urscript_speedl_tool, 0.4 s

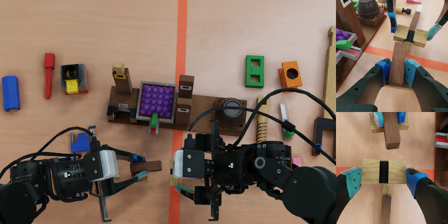R 25 845 143, -69 72 7, 3 -7 100, 49. L -49 842 151, 92 35 20, 19 5 -98, 16. Camera 914, 0 96 29, 100 0 0

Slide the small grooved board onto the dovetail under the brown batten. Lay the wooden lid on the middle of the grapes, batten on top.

speedl(in_tool([-0.003, 0.001, -0.002, 0.00, -0.01, -0.01]), a=5) # right
rq_move(233) # right
speedl(in_tool([0.011, 0.019, 0.012, -0.24, 0.04, 0.10]), a=5) # left
rq_move(254) # left
